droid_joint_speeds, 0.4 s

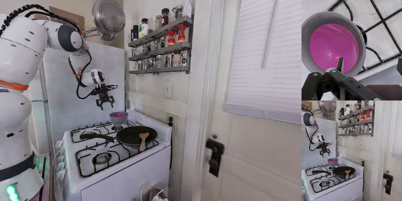R joints 24 23 24 -107 -30 123 8, 475 409 183, 18 -20 -96, -80 54 -26, 87. Camera 151 -570 442, 63 76 -18, 77 -64 3

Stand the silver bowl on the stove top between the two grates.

[0.01, 0.10, -0.03, 0.01, -0.06, 0.08, 0.04, 0.00]
